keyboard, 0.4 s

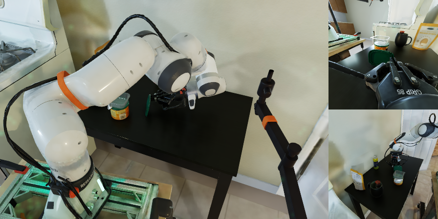R -53 736 912, -98 21 -4, -5 -3 100, 8. Camera 792, 1 66 75, 100 -1 0

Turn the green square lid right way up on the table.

> z43
